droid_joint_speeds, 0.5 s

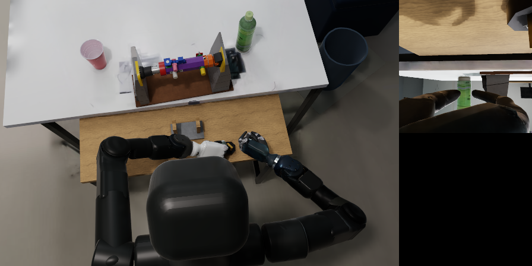R joints -9 -51 36 -13 -126 2 -15, 390 -225 51, 86 -8 -50, 9 100 -1, 15, tips -20 100 155, -25 139 169, -25 101 110, -42 106 103, -57 111 98. L joints -67 15 -101 15 86 -5 16, 350 -99 -41, 35 -24 -91, -56 -83 0, 34, tips 7 91 165, 4 138 181, 26 102 112, 42 102 104, 58 110 101. Camera 7 -12 1219, 32 -2 -95, -11 -99 -1

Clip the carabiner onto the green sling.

[0.00, 0.00, 0.00, 0.00, 0.00, 0.00, 0.00, 0.73, 0.000, 0.000, 0.000, 0.000, 0.000, 0.000, 0.000, 0.000, 0.000, 0.000, 0.000, 0.000, 0.000, 0.000, 0.000, -0.02, -0.02, -0.05, 0.02, -0.03, 0.04, 0.01, 0.58, 0.000, 0.000, 0.000, 0.000, 0.000, 0.000, 0.000, 0.000, 0.000, 0.000, 0.000, 0.000, 0.000, 0.000, 0.000]
